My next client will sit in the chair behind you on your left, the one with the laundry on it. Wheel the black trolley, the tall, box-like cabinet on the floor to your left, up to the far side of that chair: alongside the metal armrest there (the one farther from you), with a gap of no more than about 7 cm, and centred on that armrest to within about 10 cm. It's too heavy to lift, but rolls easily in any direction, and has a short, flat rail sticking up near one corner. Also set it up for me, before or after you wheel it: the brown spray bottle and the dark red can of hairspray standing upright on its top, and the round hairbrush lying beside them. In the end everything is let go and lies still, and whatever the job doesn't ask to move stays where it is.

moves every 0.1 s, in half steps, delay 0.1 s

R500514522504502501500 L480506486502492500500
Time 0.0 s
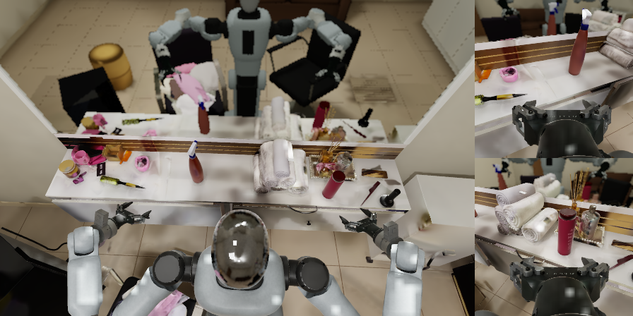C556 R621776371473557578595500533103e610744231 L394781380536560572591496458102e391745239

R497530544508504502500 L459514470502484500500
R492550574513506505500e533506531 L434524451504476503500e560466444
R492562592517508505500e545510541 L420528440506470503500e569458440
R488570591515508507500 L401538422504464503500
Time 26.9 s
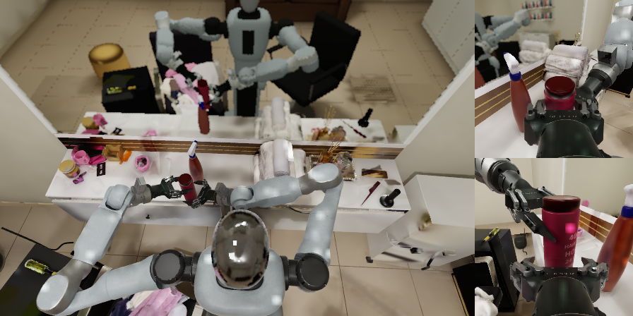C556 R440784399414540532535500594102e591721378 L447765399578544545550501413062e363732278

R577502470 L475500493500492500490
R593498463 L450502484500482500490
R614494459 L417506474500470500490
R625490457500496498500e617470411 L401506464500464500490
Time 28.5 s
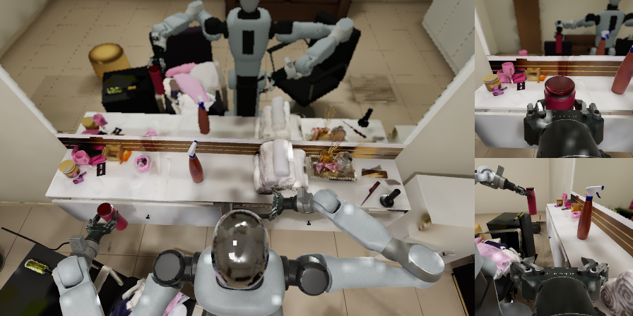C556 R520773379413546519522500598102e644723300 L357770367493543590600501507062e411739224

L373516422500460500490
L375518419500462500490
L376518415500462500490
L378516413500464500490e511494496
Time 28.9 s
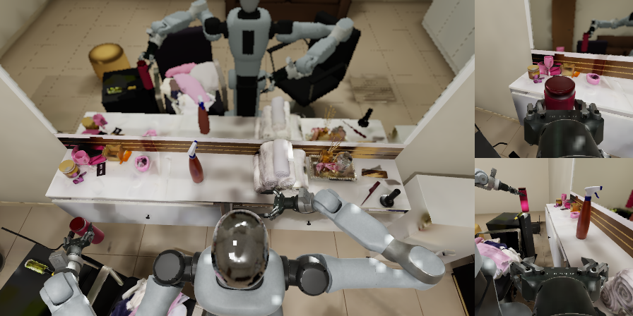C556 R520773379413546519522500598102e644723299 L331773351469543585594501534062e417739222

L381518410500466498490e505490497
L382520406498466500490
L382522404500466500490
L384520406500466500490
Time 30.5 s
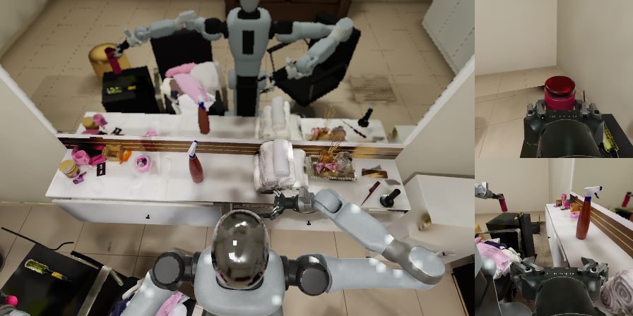C556 R520773379413546519522500598102e644724299 L244800285414543527530501595062e396753237

L472564486500488500490
L483544495500492502490
L489528494
L492520500498498500490
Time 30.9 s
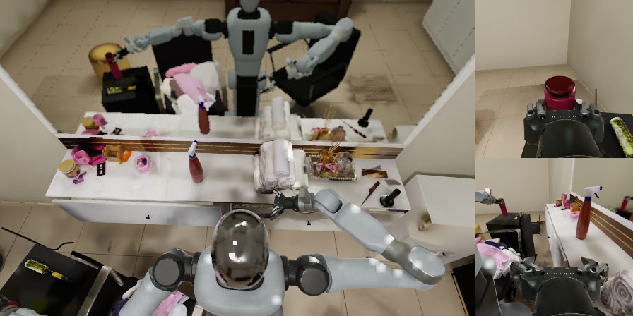C556 R520773379413546519522500598102e644724299 L240810283412543521524500597062e393758242

L494510501
L497508504
L499504504
L499500504
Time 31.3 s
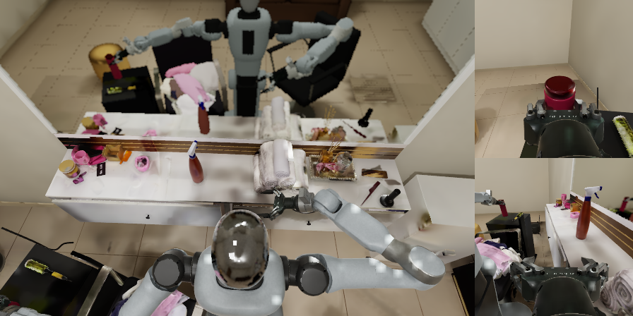C556 R520773379413546519522500598102e644724299 L239813283412543520523500597062e392759243

hold
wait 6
L500500500500500500530
L500500500500500500530
L500502500500500500527
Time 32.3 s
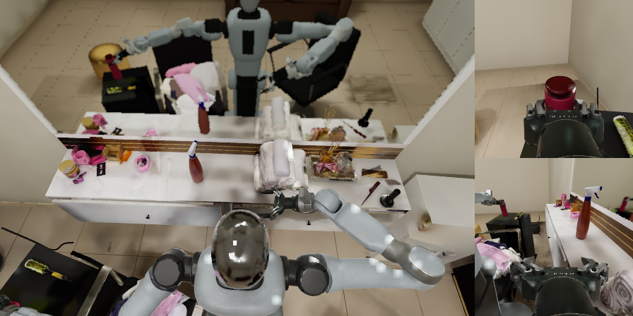C556 R520773379413546519522500598102e644724299 L239812283412543520523501597073e392759243

L500502500500500500509
hold
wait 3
L524490492
L547478487
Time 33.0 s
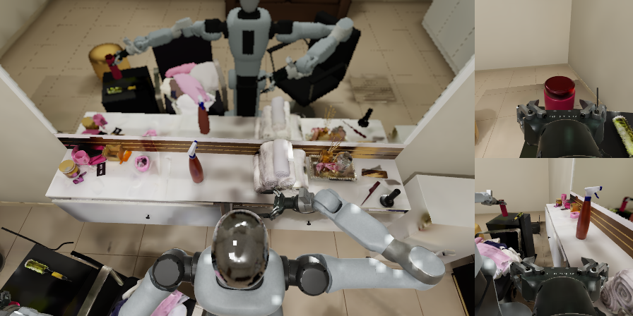C556 R520773379413546519522500598102e644724299 L240812283412543520523501597091e393759242

L579460483500500500507
L598448490502502500507
L615442516502512500509
L624442542500520500505
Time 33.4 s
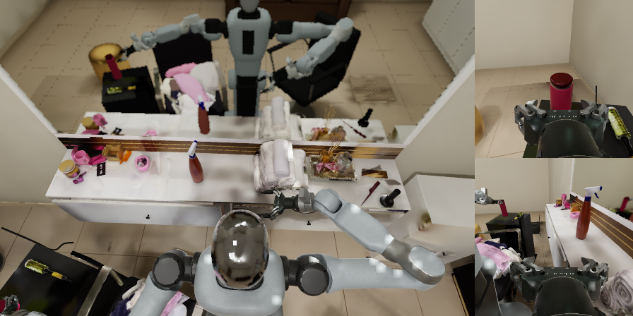C556 R520773379413546519522500598102e644724299 L259805278413544521524501597098e408756230

L621448579500530500500
L614458604500538500500
L608464613498540500500
L608470607498538500500
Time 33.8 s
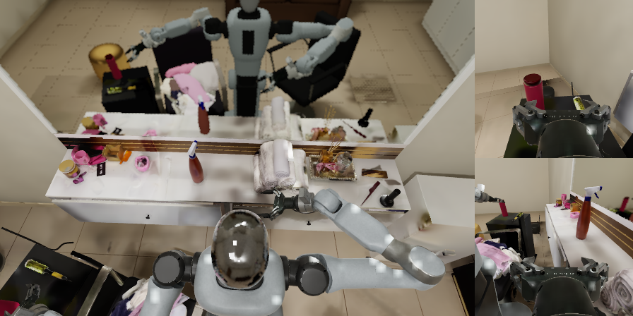C556 R520773379413546519522500598102e644724299 L281796295420544541546501589101e422749222

L609470609498540498500
L610470607498540498500
L608470605498538500500
L608470605498538500500e506454491
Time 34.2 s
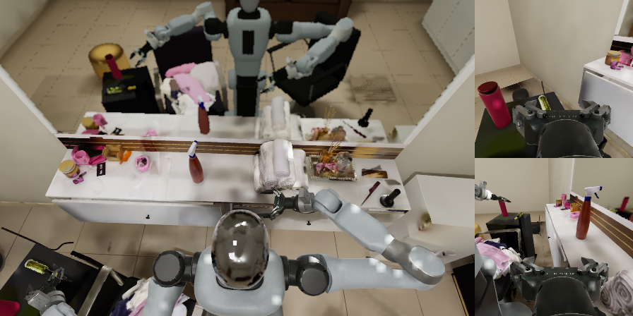C556 R520773379413546519522500598102e644724299 L303791316434545560568501573101e426741219

L610470605498540500500e497456493
L610472605498540498500
L610472605498538498500
L613472601498538500500
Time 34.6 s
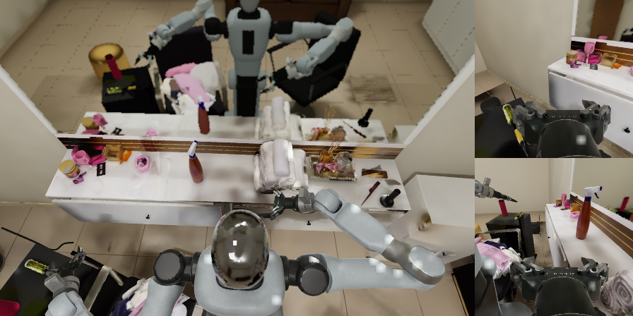C556 R520773379413546519522500598102e644724299 L325785337454547575585501552101e425735219

L617474598500538500500
L618474596500538500500e478506506
L618474596500538500500e472514509
L620474595502538500500
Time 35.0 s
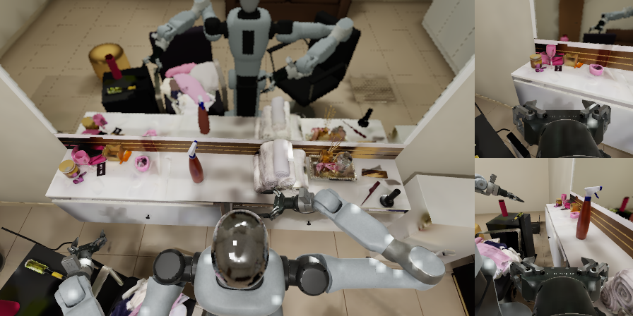C556 R520773379413546519522500598102e644724299 L345781354472547584595501531101e421733220

L623478591502538500500
L626480588502536500500
L628482584500536500500
L631482582500536500500
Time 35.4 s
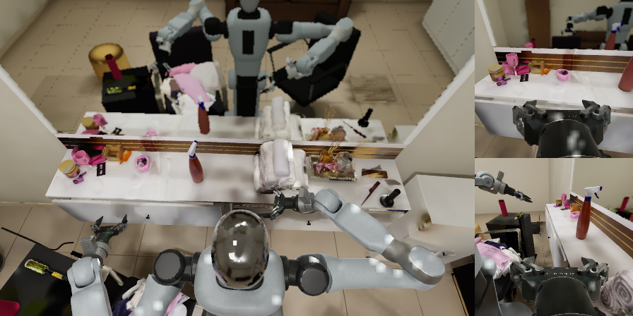C556 R520773379413546519522500598102e644724299 L372777374497546589600501503101e410735224

L631482580502534498500e431516540
L629484580504534499500e423518548
L631484579502534498500
L632486577502534500500
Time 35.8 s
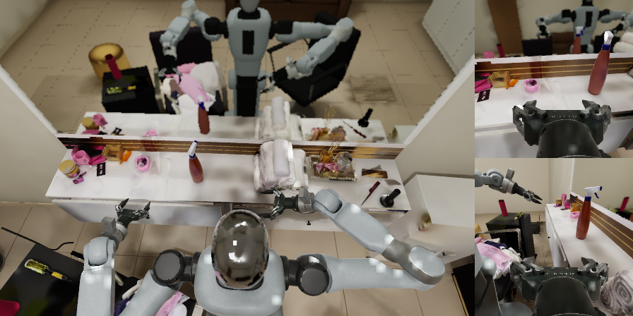C556 R520773379413546519522500598102e644724299 L397774390518545587598500479101e394737235

L632488577502534500500
L629492578502532498500
L620506583502528498500e401484630
L611518587500524500500e409474645
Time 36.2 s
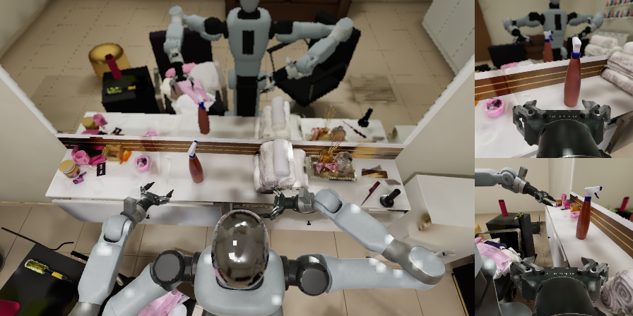C556 R520773379413546519522500598102e644724299 L420772404536543583592501460101e377737253

L590532581498516500500
L573532573500510500500
L549530554
L535524541
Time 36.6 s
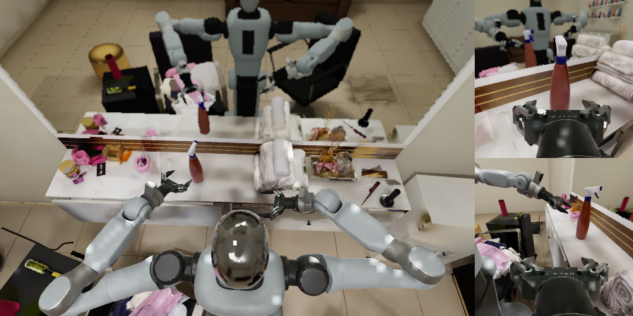C556 R520773379413546519522500598102e644724299 L438777420544543579587501450101e363733279

L514514521
L503504505
hold
hold
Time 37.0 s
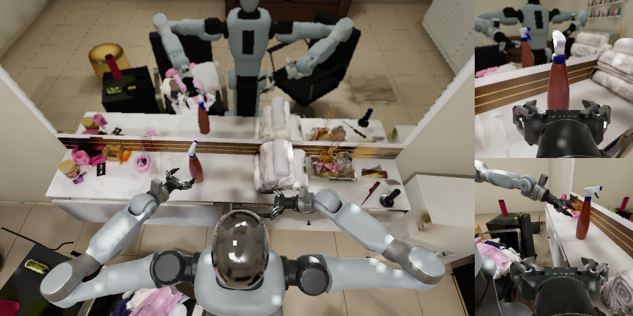C556 R520773379413546519522500598102e644724299 L441780424544543578587501450101e361732289

hold
L509510518
L520518534
L528526544
L529530548
L524528543
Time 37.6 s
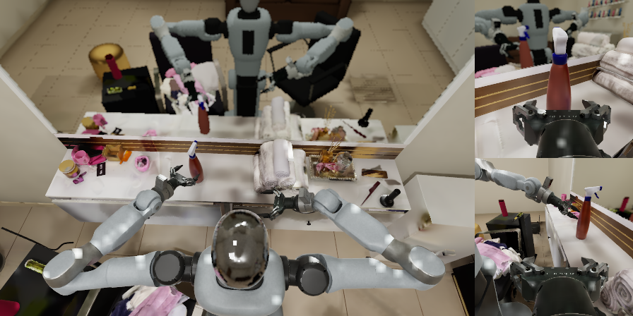C556 R520773379413546519522500598102e644724299 L446782431544543579587501450101e360730298

L518524534
L511520527
L510518520
L504512511498502500460
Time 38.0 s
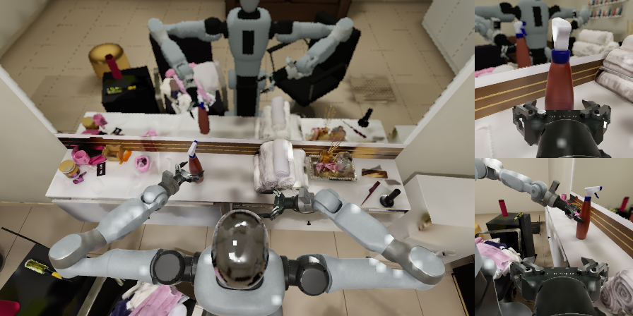C556 R520773379413546519522500598102e644724299 L450787438544543579587501450101e360728309

L502506502498502500460
L498504502500500500460
L500502500500500500460
L500502500500500500460
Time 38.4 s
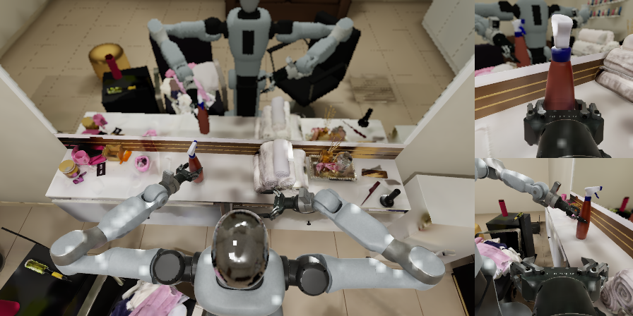C556 R520773379413546519522500598102e644724299 L450787439545543578586501450062e360727311

L500502500500500500460
L500502500500500500460
L500478500
L500452498
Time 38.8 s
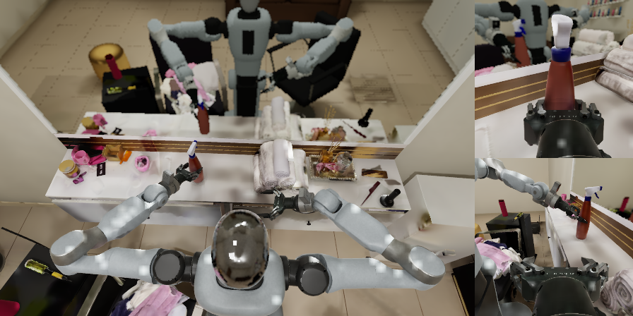C556 R520773379413546519522500598102e644724299 L449787439545544578586501450061e360728310

L504430501
L507418503
L506446501
L504472501
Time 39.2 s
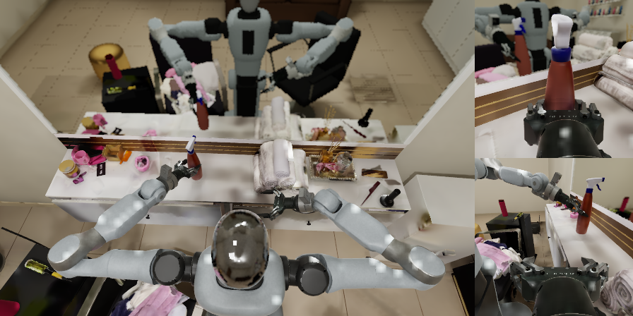C556 R520773379413546519522500598102e644724299 L449776439545544578586501450061e360728308

L504490499
L504490501
L504490501
L504490501
L502492500
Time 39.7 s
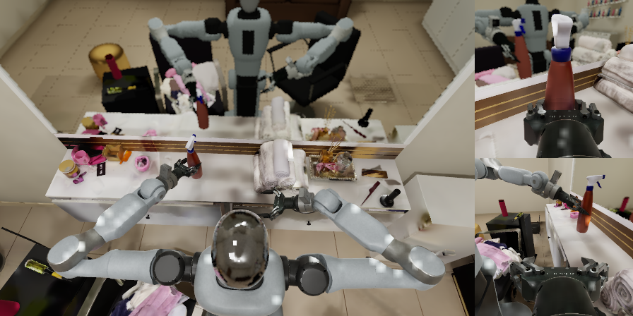C556 R520773379413546519522500598102e644724299 L450776438545544578586501450061e360728308

L500496502
hold
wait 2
L480500486500494500490
L459500470500488500490
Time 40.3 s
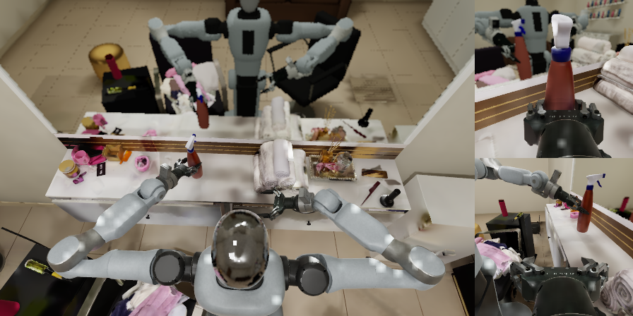C556 R520773379413546519522500598102e644724299 L448775438544543579587501451061e360729303

L435500445500482500490
L426498431500480500490
L410500417498476502490
L403500412498472502490
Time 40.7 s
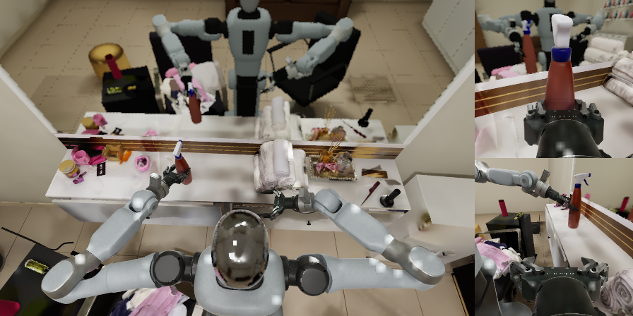C556 R520773379413546519522500598102e644724299 L434775428533543584593501463061e362733285

L398500409500470500490
L400500407500472500490
L398502407500472500490
L398500409500472500490e594478374
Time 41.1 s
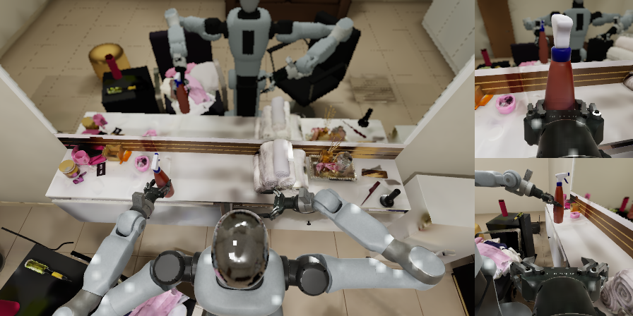C556 R520773379413546519522500598102e644724299 L409774408512543590599501486061e378737252

L395502410498472500490e599474391
L393502410498470502490
L391504410500470502490
L395504410500470500490
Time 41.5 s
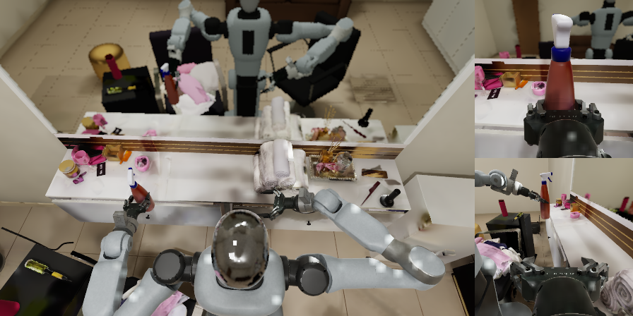C556 R520773379413546519522500598102e644724299 L387774390493543590600501507061e398734231

L389506409498468500490
L385508408498468500490e588510458
L385508408500468500490e577516468
L383508408500468500490
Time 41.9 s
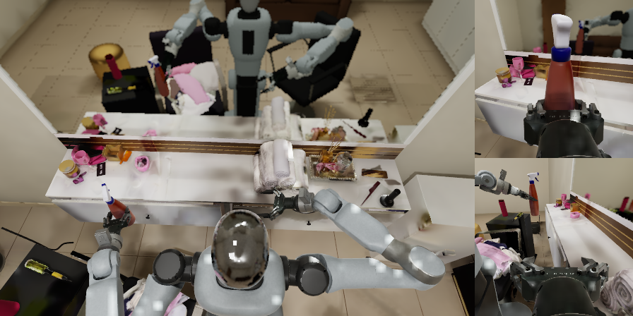C556 R520773379413546519522500598102e644724299 L364775371474543586596501529061e416733222

L385510408498468500490
L384512406498466500490
L384514406498466500490
L384514406500468500490
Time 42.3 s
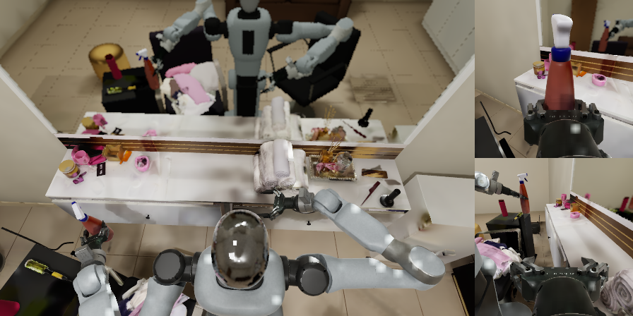C556 R520773379413546519522500598102e644724299 L342777354455543578587501550061e425735219

L384514406500468500490
L383516402500464500490
L387516403500466500490
L388518405500466498490
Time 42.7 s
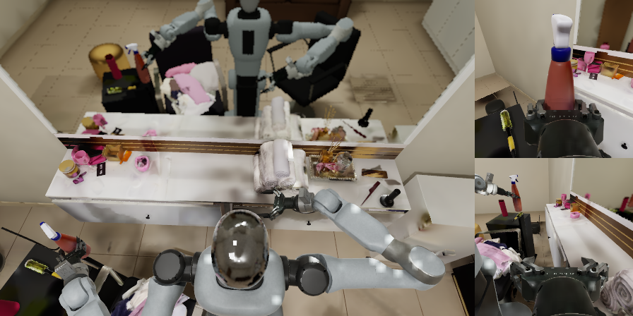C556 R520773379413546519522500598102e644724299 L319779335438543566573501568061e427737218

L385518402498466500490
L388518407498468500490
L388522407500466500490
L388528407500466500490e461508513
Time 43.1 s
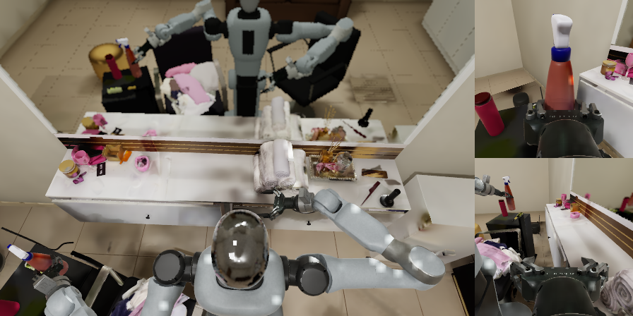C556 R520773379413546519522500598102e644724299 L296782317424543550555501583061e423741220

L394552414500466498490e454516518
L400576419498468498490
L418602441498472498490
L431612456498474500490
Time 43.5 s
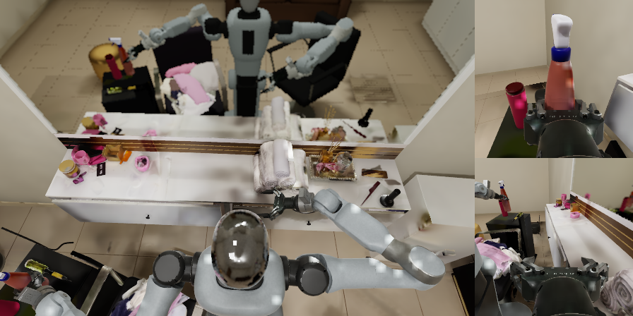C556 R520773379413546519522500598102e644724299 L276795302415542532535500594061e415748225

L456608475498480498490
L470594484498486498490
L482566490498492500490
L487548493498494500490
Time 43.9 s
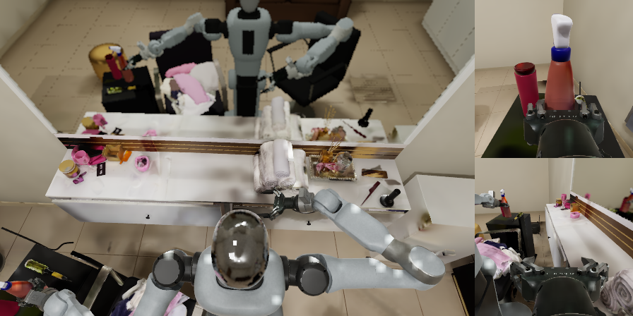C556 R520773379413546519522500598102e644724299 L269814299413543523525500597061e409757230

L491528496
L494520499
L496514499
L498512500
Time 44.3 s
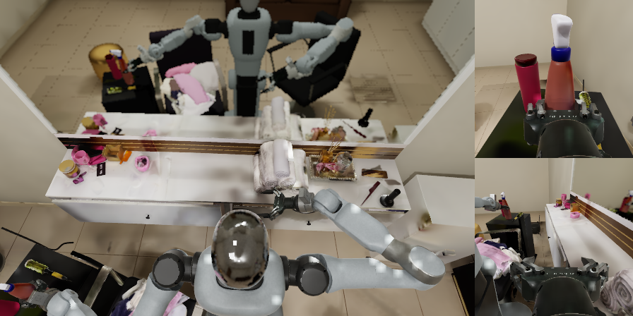C556 R520773379413546519522500598102e644724299 L268818298412543521523500597061e408760232

L500506502
L502506500
L502506500
L502506500
L502506500
L502506500
L502506500
L502504500
L502504498500498500531
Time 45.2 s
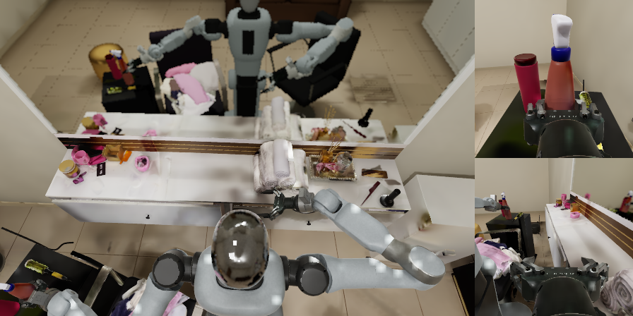C556 R520773379413546519522500598102e644724299 L268818298412543521524501597061e408760232

L502504498500498498531
L502504500500500498528
L498496500500500502510
L498494498
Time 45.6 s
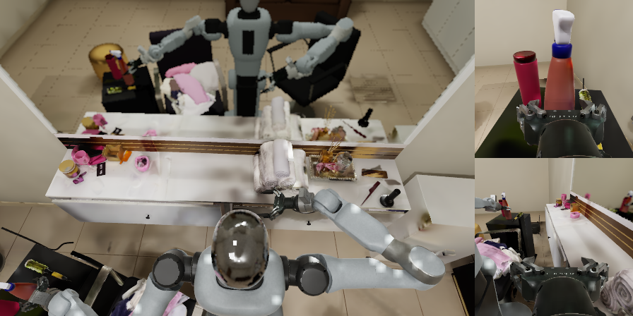C556 R520773379413546519522500598102e644724299 L268819299412544521523501597091e408761232

hold
hold
hold
L519490496
L541480490
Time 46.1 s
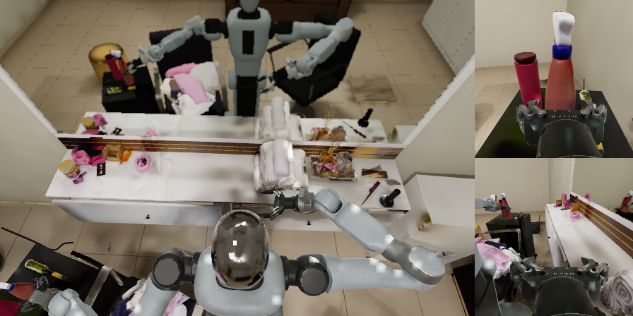C556 R520773379413546519522500598102e644724299 L268818298412543520523501597092e409760232

L566468486500500500508
L580458489500502500508
L587450491502502500508
L589444491
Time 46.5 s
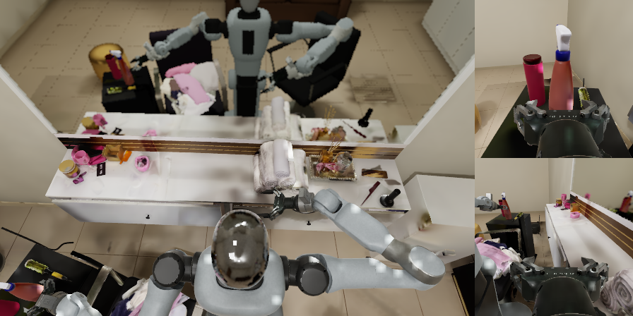C556 R520773379413546519522500598102e644724299 L283811293412543519522501598100e421754224

L583444492e562436463
L574444494e551426469
L558458497
L545470499
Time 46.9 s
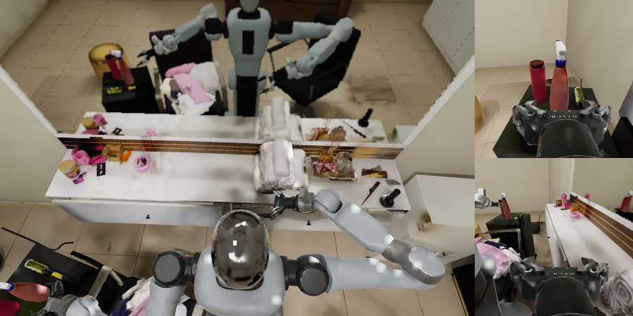C556 R520773379413546519522500598102e644724299 L298801290412543520522501597101e432744218

L522482502e510464492
L508494502e495472495
L501502504
L501502504
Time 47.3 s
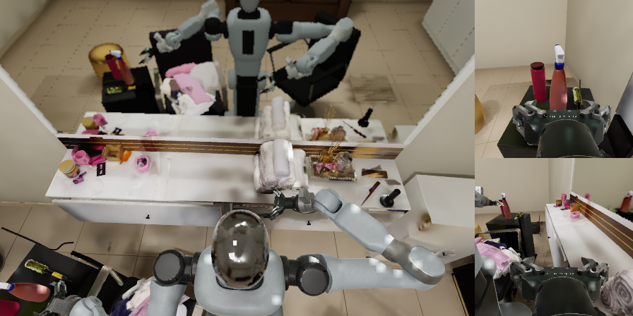C556 R520773379413546519522500598102e644724299 L301799290412543520523501597101e435740217

hold
hold
hold
hold
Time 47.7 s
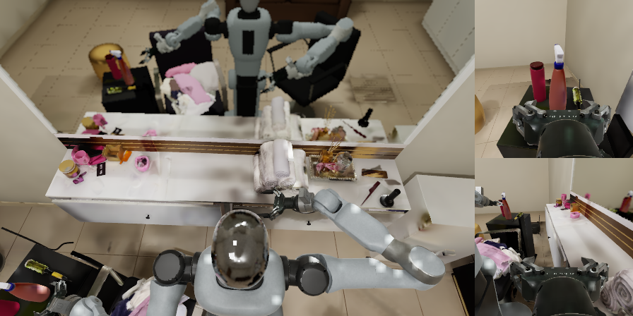C556 R520773379413546519522500598102e644724299 L301799290412543520523501597101e435739217

hold
hold
hold
hold
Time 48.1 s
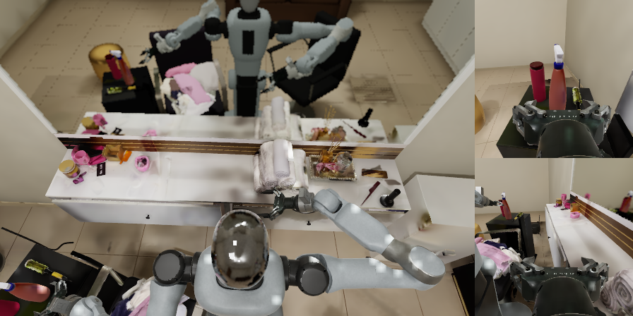C556 R520773379413546519522500598102e644724299 L301799290412543520523501597101e435739217

hold
hold
hold
hold
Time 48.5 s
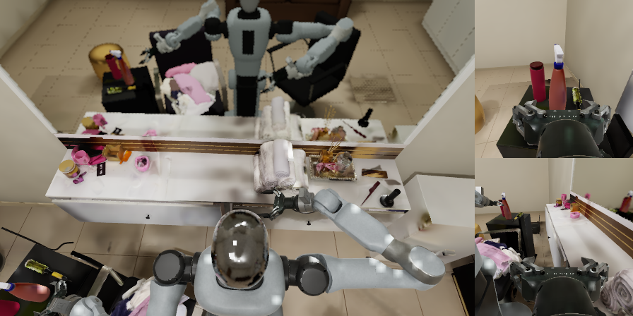C556 R520773379413546519522500598102e644724299 L301799290412543520523501597101e435739217

done
